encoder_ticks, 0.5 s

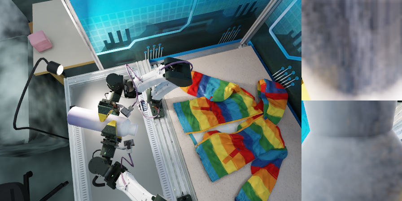R joints 131 121 80 40 71 89, -226 174 215, 47 88 -1, 1 -2 -100, 84. L joints 170 62 20 41 -74 -89, -268 204 214, -49 -87 -1, -1 0 100, 84. Camera -119 -15 922, 10 35 -93, 96 -27 0
3541,3420,2956,2508,2853,3056,84,3981,2750,2277,2519,1212,1034,84

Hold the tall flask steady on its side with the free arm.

3559,3405,2934,2517,2870,3055,43,3972,2745,2273,2528,1203,1039,93
